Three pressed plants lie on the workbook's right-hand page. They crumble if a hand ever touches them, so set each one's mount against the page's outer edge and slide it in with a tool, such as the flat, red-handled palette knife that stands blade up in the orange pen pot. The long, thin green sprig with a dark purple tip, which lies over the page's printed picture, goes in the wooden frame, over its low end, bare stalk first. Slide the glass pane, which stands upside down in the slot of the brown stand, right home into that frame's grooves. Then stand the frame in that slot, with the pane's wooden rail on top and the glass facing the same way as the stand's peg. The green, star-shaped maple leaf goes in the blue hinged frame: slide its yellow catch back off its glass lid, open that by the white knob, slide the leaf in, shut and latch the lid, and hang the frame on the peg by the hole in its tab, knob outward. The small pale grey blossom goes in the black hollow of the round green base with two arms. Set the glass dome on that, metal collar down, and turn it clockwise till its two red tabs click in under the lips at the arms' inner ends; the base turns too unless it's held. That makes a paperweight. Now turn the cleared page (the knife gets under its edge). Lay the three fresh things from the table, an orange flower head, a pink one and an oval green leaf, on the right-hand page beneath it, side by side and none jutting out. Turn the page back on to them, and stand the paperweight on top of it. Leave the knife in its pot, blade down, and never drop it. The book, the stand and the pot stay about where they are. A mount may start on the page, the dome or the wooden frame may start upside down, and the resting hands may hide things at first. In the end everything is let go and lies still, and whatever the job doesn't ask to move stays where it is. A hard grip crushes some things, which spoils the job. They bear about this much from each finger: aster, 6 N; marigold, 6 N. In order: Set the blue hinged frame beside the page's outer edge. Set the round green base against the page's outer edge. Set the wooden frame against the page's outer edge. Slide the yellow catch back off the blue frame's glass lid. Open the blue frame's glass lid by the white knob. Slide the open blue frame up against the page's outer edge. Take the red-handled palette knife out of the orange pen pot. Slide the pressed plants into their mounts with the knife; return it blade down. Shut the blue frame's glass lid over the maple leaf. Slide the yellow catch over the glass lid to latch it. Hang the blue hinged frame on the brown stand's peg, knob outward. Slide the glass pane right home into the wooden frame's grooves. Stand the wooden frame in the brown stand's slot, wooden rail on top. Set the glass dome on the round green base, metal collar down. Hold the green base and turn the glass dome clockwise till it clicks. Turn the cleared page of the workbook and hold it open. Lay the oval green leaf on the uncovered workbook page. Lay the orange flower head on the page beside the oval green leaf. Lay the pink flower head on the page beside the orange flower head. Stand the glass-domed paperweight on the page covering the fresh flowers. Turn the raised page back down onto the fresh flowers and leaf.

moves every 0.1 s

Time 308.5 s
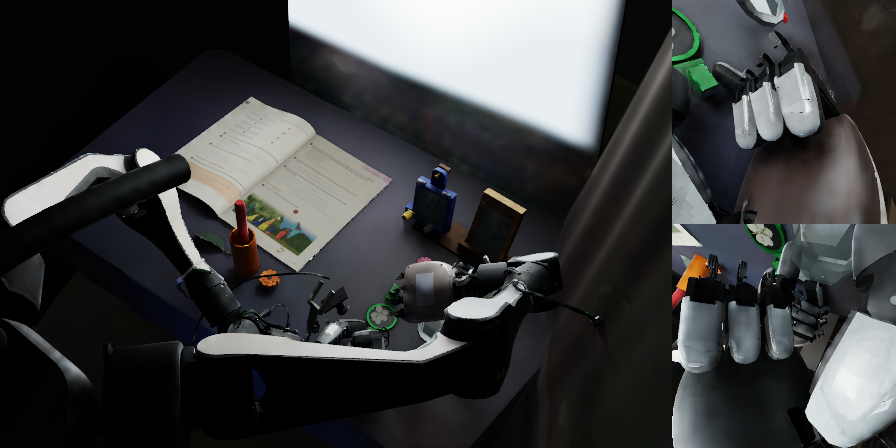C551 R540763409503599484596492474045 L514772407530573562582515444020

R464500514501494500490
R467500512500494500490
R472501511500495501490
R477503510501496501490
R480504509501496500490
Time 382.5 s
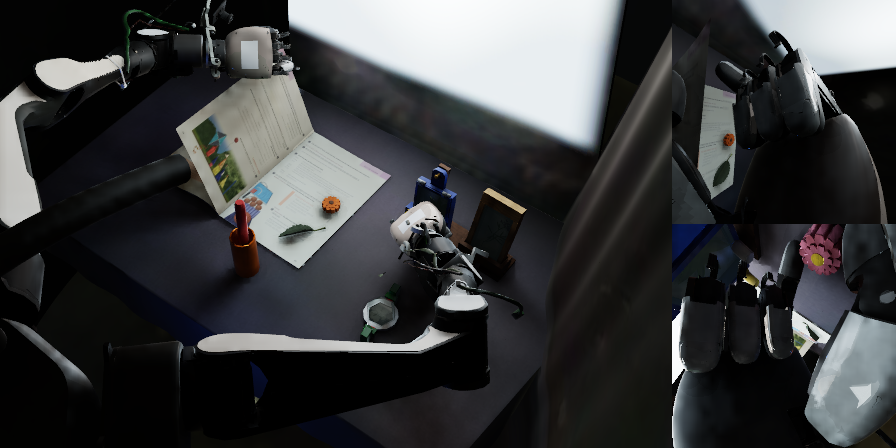C551 R541772444493600501525503403035 L469732536533591526594470485027

R500500500500500500495
R500500500500500500495
R500500500500500500495
hold
hold
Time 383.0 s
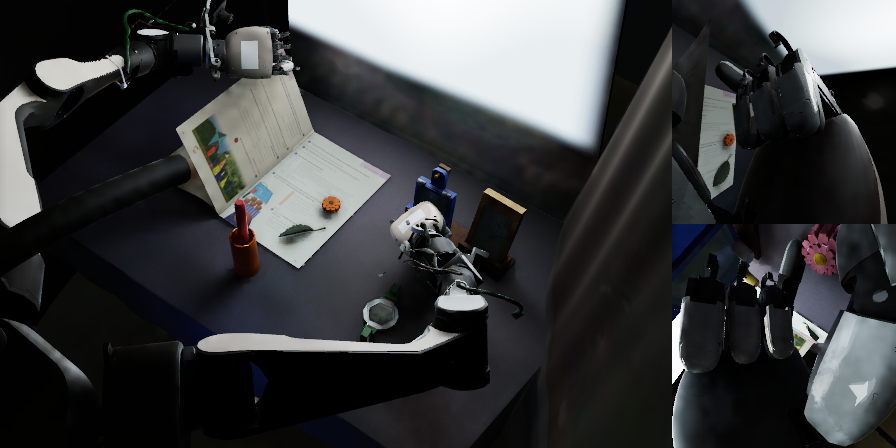C551 R541772444493600501525503403029 L469732536533591526594470485027

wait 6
R499489500
R498479500
R489469506501498500500
R481464511502497500500
R473473517502495500500
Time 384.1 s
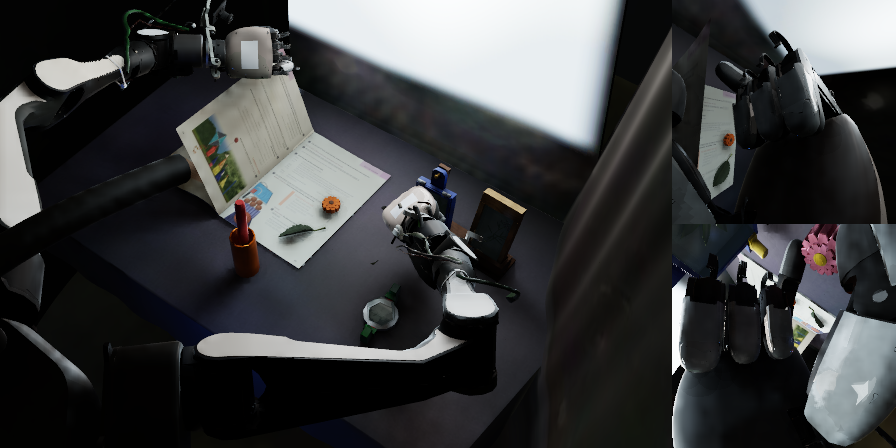C551 R537764445493600500527502404029 L469732536533591526594470485027

R469484522502494500500
R469491523502494499500
R468495527502494500500
R468497530501495500500
R469497532501495500500
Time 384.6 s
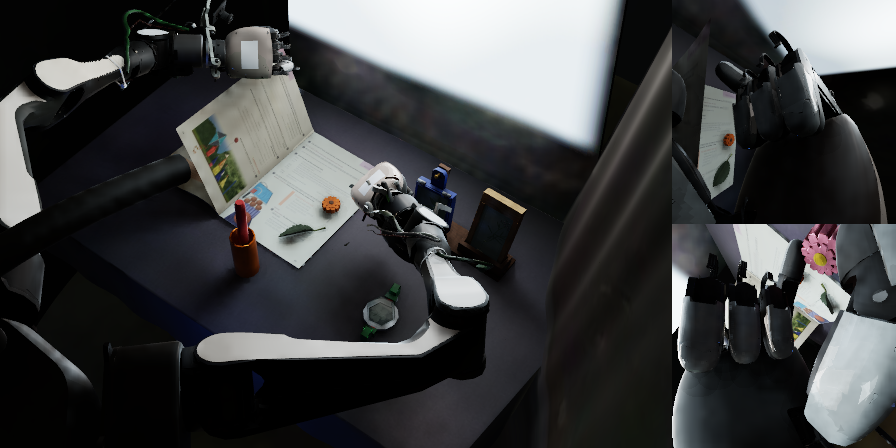C551 R522758457494600502536504407029 L469732536533591526594470485027

R473498534502495500500
R475500535502496499500
R476501535501496500500
R476503537501499500500
R479505539501501499500
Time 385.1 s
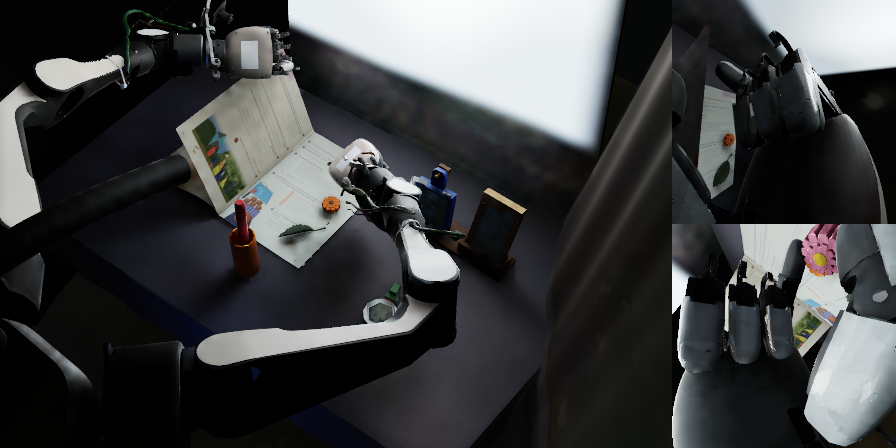C551 R514759472494600503539505408029 L469732536533591526594470485027

R479507538500502500500
R482510538499504499500
R485511536499506499500
R487510532499506499500
R487508525499504499500
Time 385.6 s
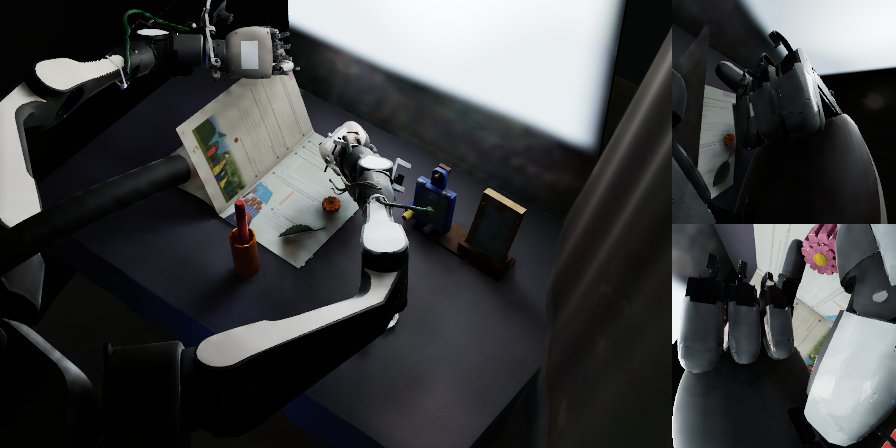C551 R509764486496600501531503405029 L469732536533591526594470485027

R490510517500502499500
R492512510
R494513505
R497512502499501500500
R498510501
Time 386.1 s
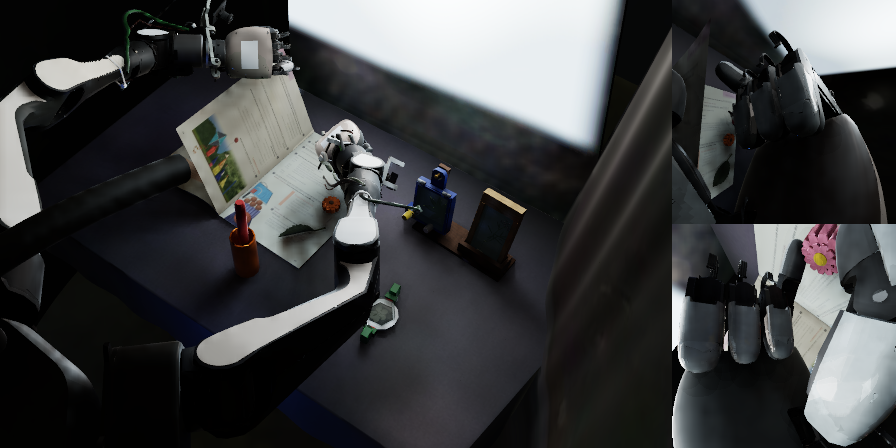C551 R508768491496600502529503404029 L469732536533591526594470485027

R497508501
R497508501
R498509500
R498508500
R498505500
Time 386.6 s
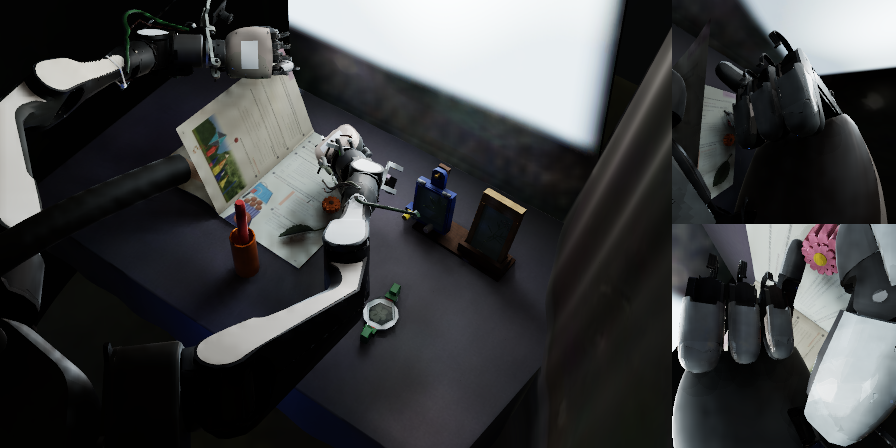C551 R507771491496600502528503404029 L469732536533591526594470485027

R498502500
hold
hold
hold
R500500500500500500510
R500500500500500500510
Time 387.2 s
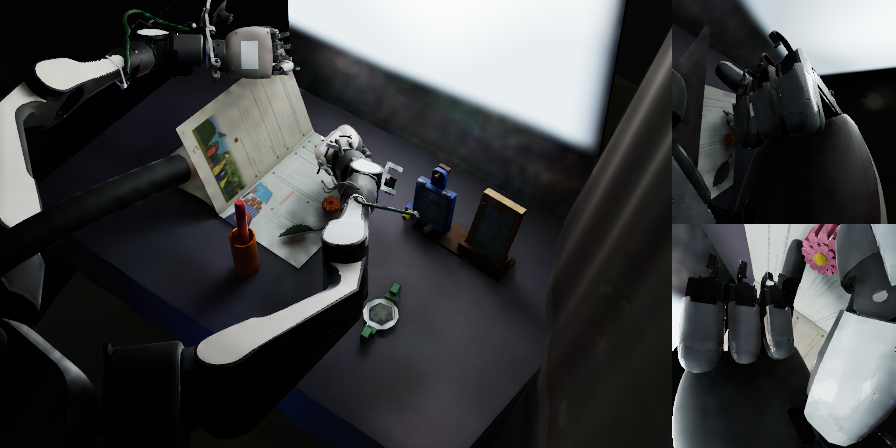C551 R507771491496600502528503404029 L469732536533591526594470485027

R500500500500500500505
hold
hold
hold
R500500500500500500514
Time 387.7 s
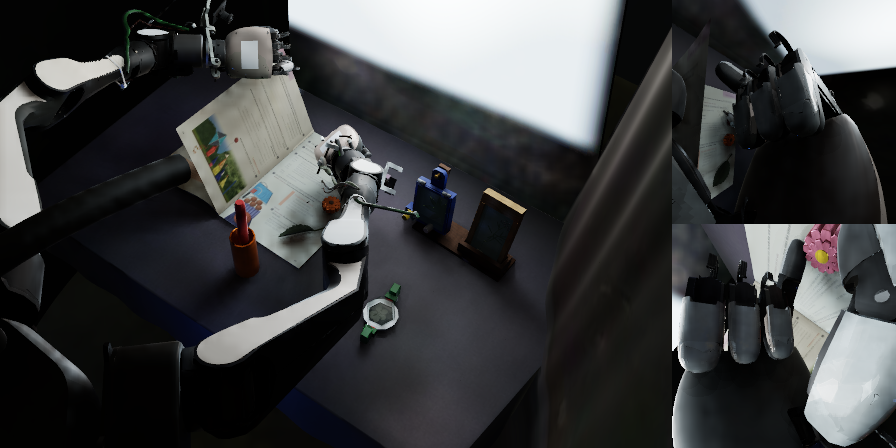C551 R507771491496600502528503404031 L469732536533591526594470485027

R500500500500500500514
R500500500500500500511
R500500500500500500508
R500500500500500500506
R500500500500500500505
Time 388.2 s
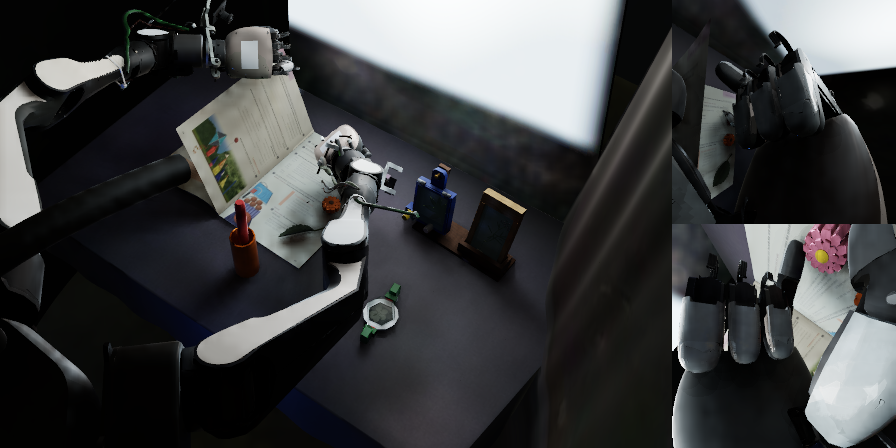C551 R507771491496600502528503404039 L469732536533591526594470485027

R500500500500500500505
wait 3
R500484498
R500468497500499500500
R504466485502495500514
R510470475504493499514
R515480467502494500511
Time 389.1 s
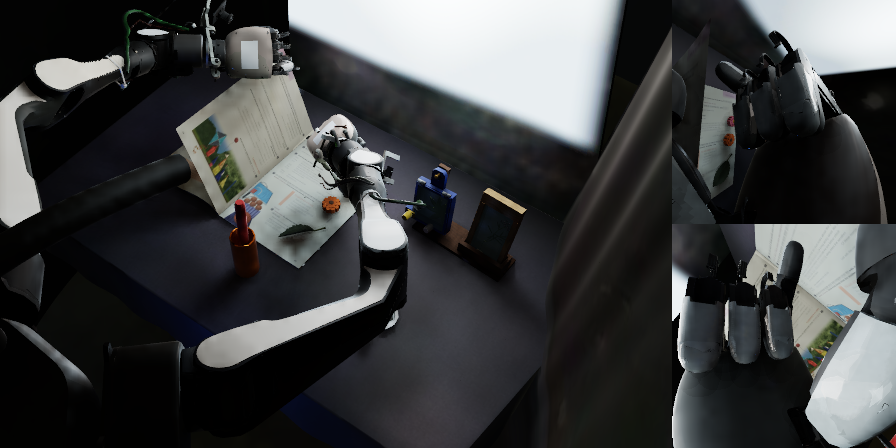C551 R505760486495600504536505407046 L469732536533591526594470485027

R517490460500494500508
R517490460501494499507
R514490461501495500506
R513493459499496500507
R514495458499497499506
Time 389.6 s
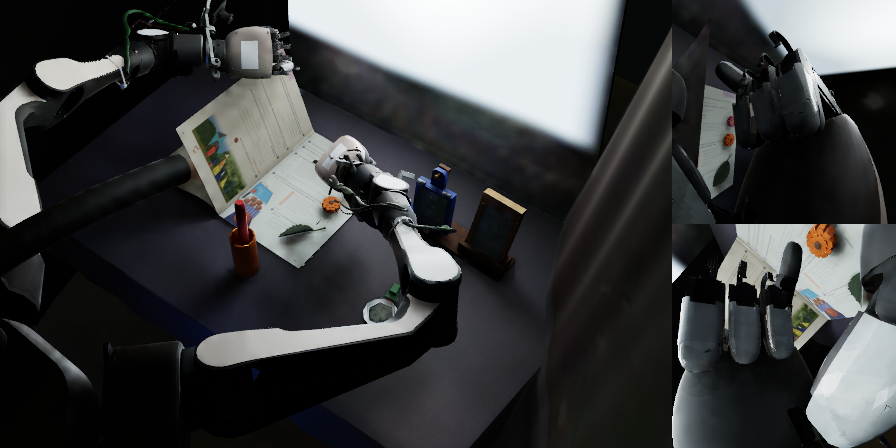C551 R509756469497600504546505411050 L469732536533591526594470485027

R514496460499498499506
R513498459498499499514
R513498459498498498513
R512498460498499499511
R513499460498499499509
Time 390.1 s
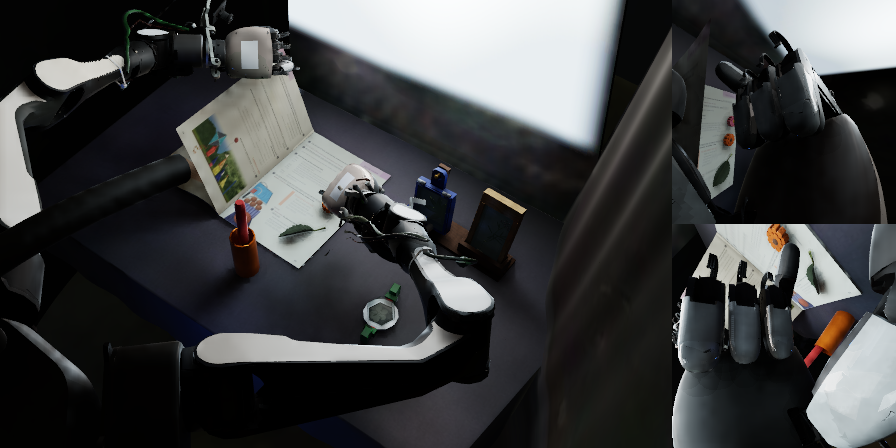C551 R513755451498600502550502413059 L469732536533591526594470485027

R513500459498500498507
R512500460498500498506
R511504460497501499505
R511507461497501499505
R509509463497502499505
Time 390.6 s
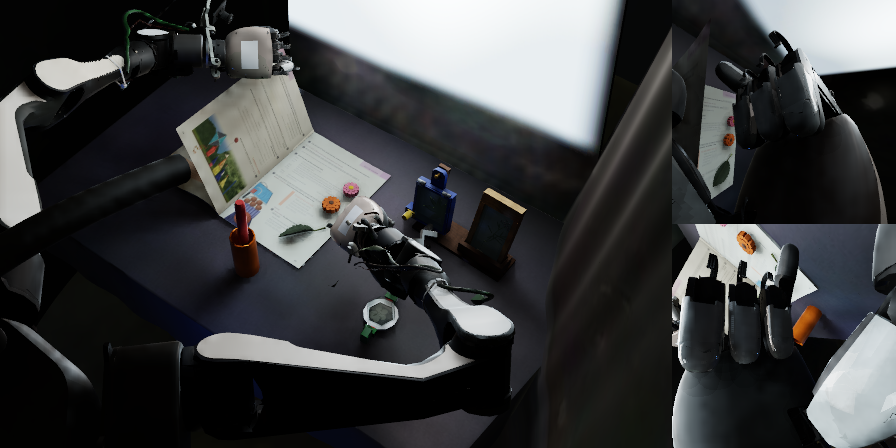C551 R517757434502600499550499413061 L469732536533591526594470485027

R506506475
R504505479498502500512
R504505481498501500512
R502506482498501500510
R504505485499501499507
